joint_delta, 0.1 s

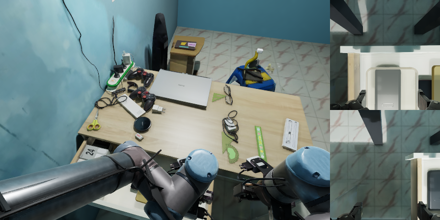R joints -56 -74 -134 -62 90 35, 345 -241 129, 0 0 -100, 2 100 0, 88. L joints -121 -101 -123 -47 90 -29, 328 -40 52, 0 0 -100, 3 100 0, 81. Camera 151 7 762, 61 15 -78, 24 -97 1

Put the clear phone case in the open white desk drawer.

L500480489530500499484
